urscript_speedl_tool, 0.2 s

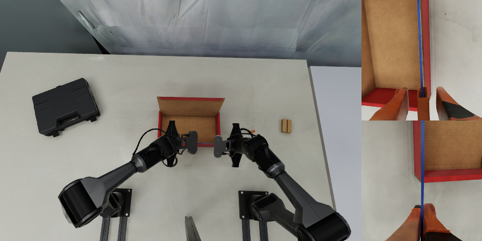R 198 839 166, -12 97 21, 4 -21 98, 2. L -25 816 168, 10 97 21, -4 22 -98, 30. Camera 971, 0 95 31, 100 0 0

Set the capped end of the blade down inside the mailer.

speedl(in_tool([0.000, 0.000, 0.000, 0.00, 0.00, 0.00]), a=5) # right
rq_move(255) # right
speedl(in_tool([0.099, -0.007, 0.023, 0.01, 0.28, 0.01]), a=5) # left
rq_move(177) # left
